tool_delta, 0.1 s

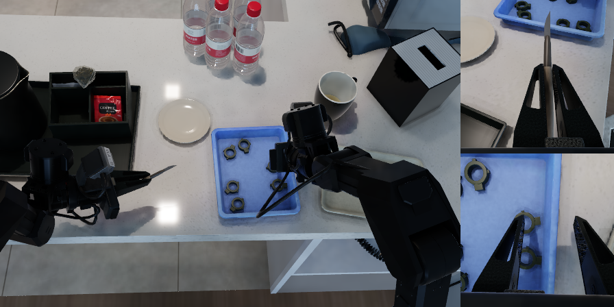R 190 820 444, -6 82 57, 99 0 11, 43. L -102 794 364, 88 30 36, 38 0 -93, 8. Camera 885, 7 88 47, 100 -8 0

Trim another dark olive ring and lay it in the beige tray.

R519430514505501494499 L500500500500500500492
